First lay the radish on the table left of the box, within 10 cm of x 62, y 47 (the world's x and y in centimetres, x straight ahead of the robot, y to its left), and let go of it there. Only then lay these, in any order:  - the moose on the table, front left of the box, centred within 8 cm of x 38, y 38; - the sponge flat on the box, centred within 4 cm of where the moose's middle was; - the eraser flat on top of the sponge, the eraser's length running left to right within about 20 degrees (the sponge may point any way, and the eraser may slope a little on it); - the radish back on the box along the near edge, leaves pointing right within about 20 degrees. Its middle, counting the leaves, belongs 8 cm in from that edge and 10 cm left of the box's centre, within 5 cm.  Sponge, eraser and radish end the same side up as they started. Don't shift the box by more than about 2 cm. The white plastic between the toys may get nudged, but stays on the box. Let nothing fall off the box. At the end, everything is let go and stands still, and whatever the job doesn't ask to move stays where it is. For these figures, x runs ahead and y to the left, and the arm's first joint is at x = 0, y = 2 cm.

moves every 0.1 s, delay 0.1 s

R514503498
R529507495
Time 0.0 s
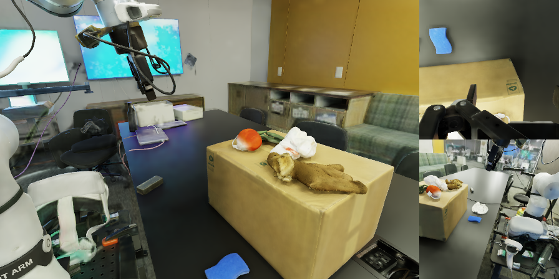C521 R454523390518597514457495590089e349466306

R543510493499499500500
R537509493
R541509495
R545507498498498500500
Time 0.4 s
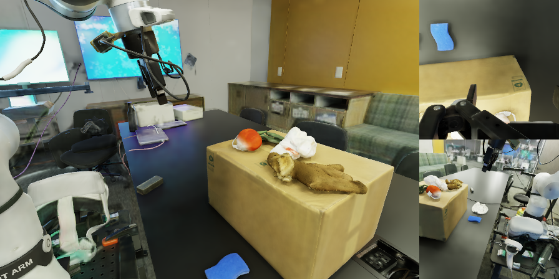C521 R462527389517597515458494590089e354462309

R551506499498498500500
R541504499
R542506503497498501500
R545507507497498500500
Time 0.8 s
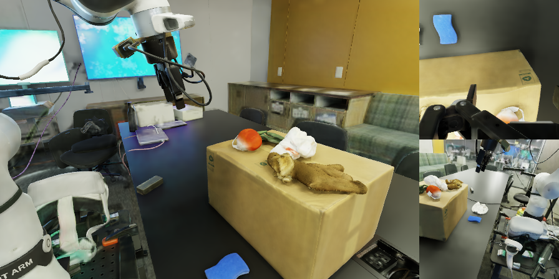C521 R473529389517598514457494590089e362456314

R550508510497498500500
R540506507
R541507510498498501500
R544507513498498500500
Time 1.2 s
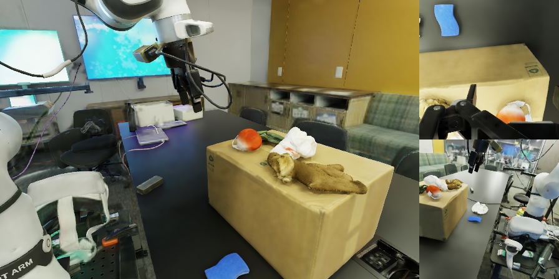C521 R483533392516598513457495590089e373451321

R548508516498497500500
R551511519497497500500
R552513522497497500500
R553513524497498501500
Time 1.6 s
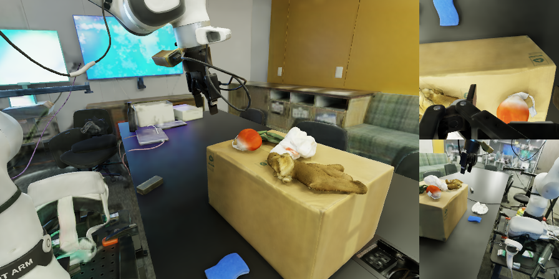C521 R494536396515598512455496589089e384449327

R540509518
R540508520
R540508522498498500500
R544509525498498499500
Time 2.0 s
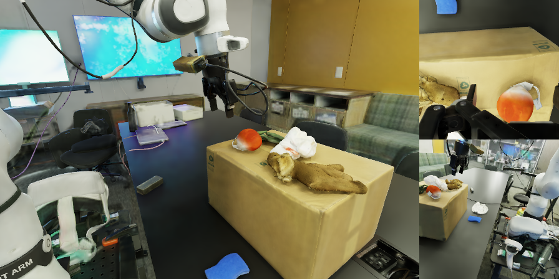C521 R504540402513599511454496589089e397448334

R535507519
R536509521
R538509524498499500500
R542510528
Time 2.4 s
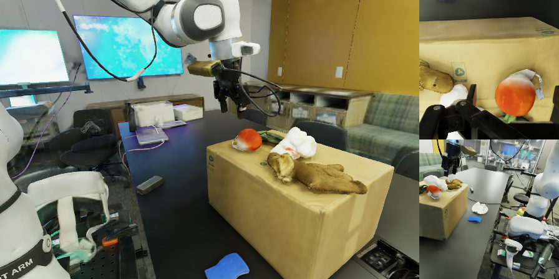C521 R512543408513599510453497588089e406449338

R534507522
R535509524
R536510525498500500500
R537509527
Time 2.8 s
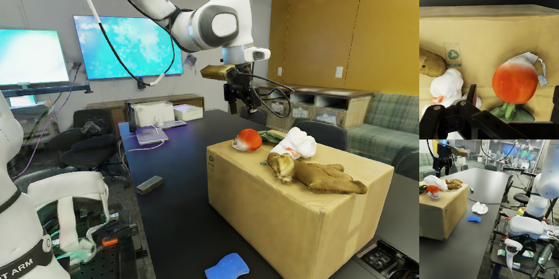C521 R522546415513599510451498587089e418452344

R531508523497501501500
R527508521497501501500
R524506518498501502500
R521505517
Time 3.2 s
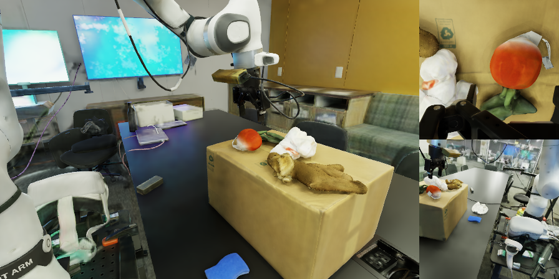C521 R530549422513599509450499587089e427457349

R518504514
R515503512
R512502510
R510501509
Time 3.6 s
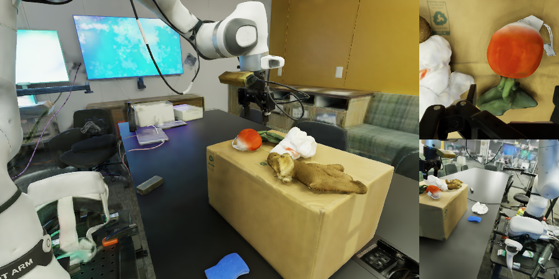C521 R535551426512599509450498587089e432460352

R509501508497501500500
R509501507497501500500
R509501507
R507500504
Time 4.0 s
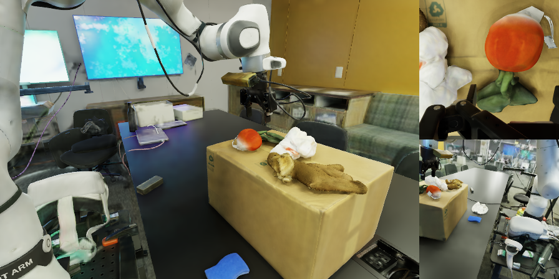C521 R537552428513599509450499586089e434462353

R505499502
R504499500
R502498499
R502498499
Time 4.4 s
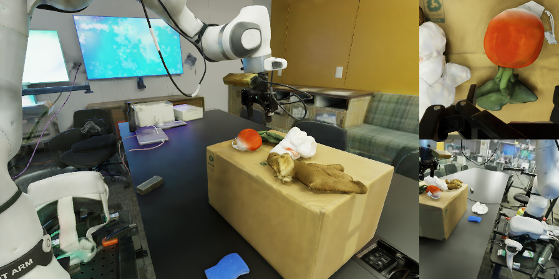C521 R538553429513599508450499586089e436463354

R501498500
hold
hold
hold
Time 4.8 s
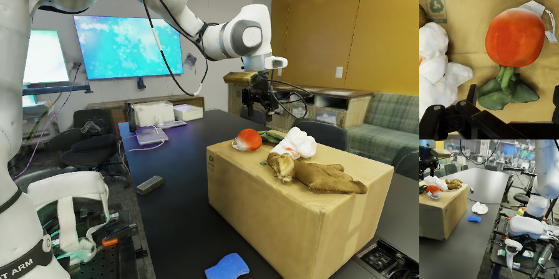C521 R538552429512599507451500587089e436463354

hold
hold
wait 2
R502515498500500500480
R505530497500500500480
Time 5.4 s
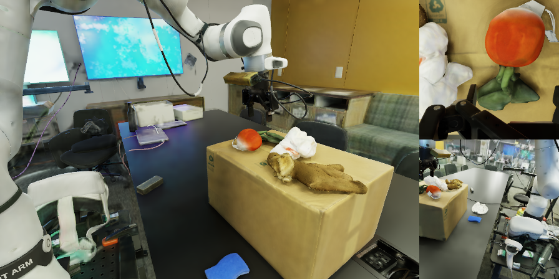C521 R538552429512599506451500587087e437464355

R506533497500500500484
R507537499501500499493
R508537499
R507532499
